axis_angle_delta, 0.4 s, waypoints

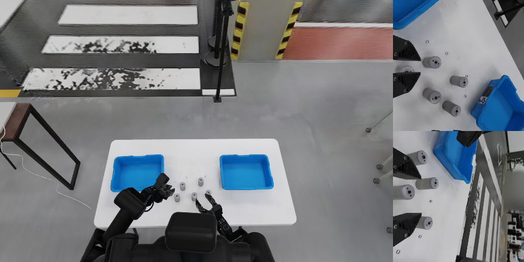R 349 -55 144, 81 47 -36, 49 -87 -2, 53. L 389 114 184, 46 -46 -76, -70 -72 1, 19. Camera -91 -1 1458, 56 -2 -83, -1 -100 1

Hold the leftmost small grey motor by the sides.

right position: -0.1 7.3 -2.8; rotation: -0.36 0.40 0.84 9.7; gripper: 5.1
left position: 0.8 -2.6 -2.6; rotation: 0.71 0.65 -0.28 15.4; gripper: 1.9
